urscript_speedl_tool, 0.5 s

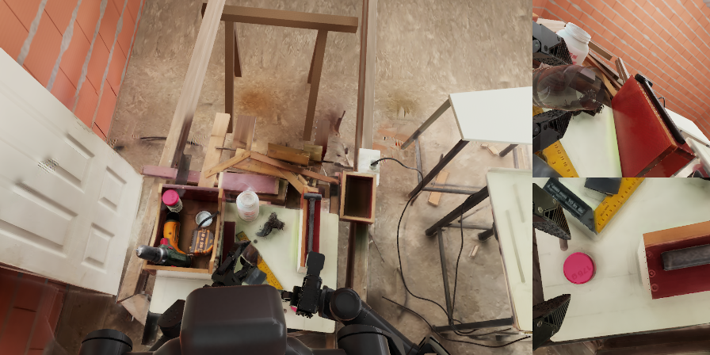R 127 1295 117, -1 100 3, 97 2 -26, 74. L -25 1255 284, 53 25 81, 42 75 -51, 49. Camera 1348, 2 92 39, 100 -2 0

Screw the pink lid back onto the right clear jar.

speedl(in_tool([-0.003, 0.000, 0.011, -0.03, -0.03, 0.03]), a=5) # right
rq_move(56) # right
speedl(in_tool([0.000, 0.000, 0.000, 0.00, 0.00, 0.00]), a=5) # left
rq_move(175) # left
